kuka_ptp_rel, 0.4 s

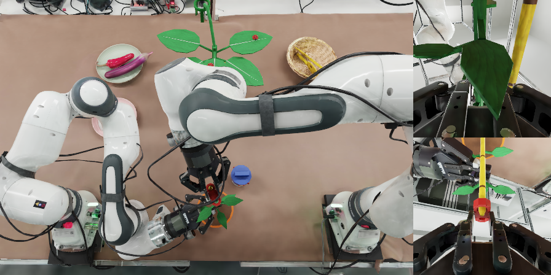R joints 33 17 45 -94 20 84 56, 13 7 368, -60 -26 -76, 40 -92 0, 24. L joints -14 79 -56 -157 -143 67 71, 0 -5 242, 41 -88 25, 91 41 -3, 16. Camera -84 17 1053, 35 1 -94, 0 -100 -1

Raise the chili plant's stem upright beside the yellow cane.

R: PTP_REL {A1 -0.17, A2 -0.46, A3 0.05, A4 -0.58, A5 0.14, A6 0.54, A7 -0.06}
R: GRIP(0.0)
L: PTP_REL {A1 -0.09, A2 0.04, A3 -0.02, A4 -0.03, A5 -0.08, A6 -0.14, A7 -0.02}
L: GRIP(15.6)
